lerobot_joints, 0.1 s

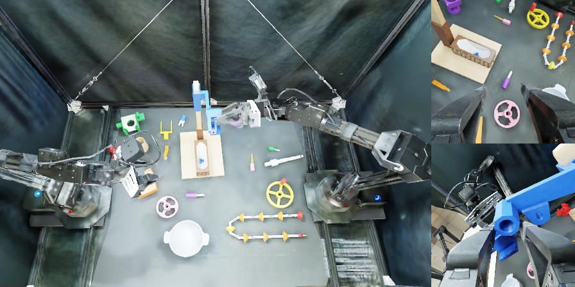R joints -40 -12 29 109 47 -71, 151 -31 367, -9 100 1, 71 7 -70, 26. L joints -10 -36 39 32 47 -55, 26 154 265, 26 -71 -65, -88 -46 15, 41. Camera -251 -6 1043, 43 -2 -90, -2 -100 2
{"right_j1.pos": -39.8, "right_j2.pos": -11.9, "right_j3.pos": 29.3, "right_j4.pos": 109.0, "right_j5.pos": 46.7, "right_j6.pos": -71.1, "right_grip.pos": 42, "left_j1.pos": -10.2, "left_j2.pos": -36.3, "left_j3.pos": 38.9, "left_j4.pos": 31.6, "left_j5.pos": 47.0, "left_j6.pos": -55.0, "left_grip.pos": 67}

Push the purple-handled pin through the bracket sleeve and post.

{"right_j1.pos": -40.3, "right_j2.pos": -11.0, "right_j3.pos": 29.3, "right_j4.pos": 108.8, "right_j5.pos": 46.5, "right_j6.pos": -70.9, "right_grip.pos": 38, "left_j1.pos": -6.0, "left_j2.pos": -32.5, "left_j3.pos": 39.4, "left_j4.pos": 23.1, "left_j5.pos": 43.5, "left_j6.pos": -44.6, "left_grip.pos": 67}
